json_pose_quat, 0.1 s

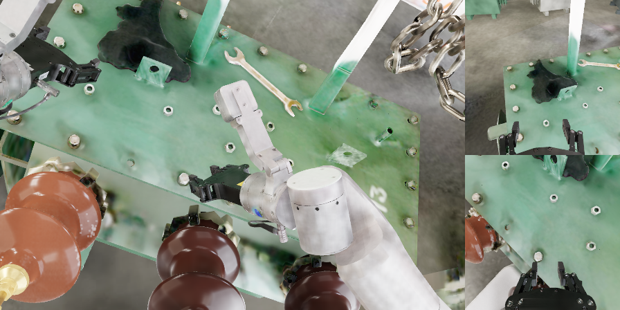R 395 90 52, 39 35 -85, 67 -74 0, 33. L 463 335 149, 79 -21 -58, -26 -97 0, 70. Camera 93 223 698, 47 -22 -86, 18 -92 34
{"right": {"position": [0.395, 0.090, 0.052], "rotation": [0.098, -0.898, -0.344, -0.256], "gripper": 0.033}, "left": {"position": [0.463, 0.335, 0.149], "rotation": [0.059, 0.881, -0.117, 0.455], "gripper": 0.070}}

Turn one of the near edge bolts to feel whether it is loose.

{"right": {"position": [0.398, 0.099, 0.050], "rotation": [0.095, -0.895, -0.356, -0.251], "gripper": 0.032}}
